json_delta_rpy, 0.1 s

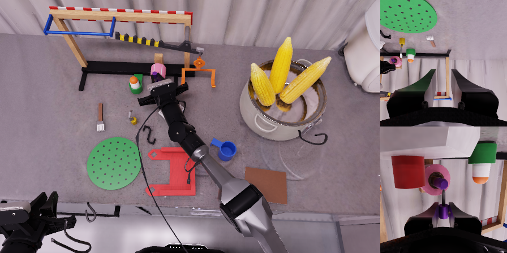R 605 110 102, 90 42 -10, -42 91 1, 15. L 207 323 174, 82 9 -57, -10 100 1, 19. Camera 139 0 772, 40 -1 -91, 3 -100 2

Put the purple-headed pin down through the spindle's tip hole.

{"right": {"position": {"x": 0.7, "y": -0.6, "z": -0.2}, "grip": 0.00}, "left": {"grip": 0.23}}
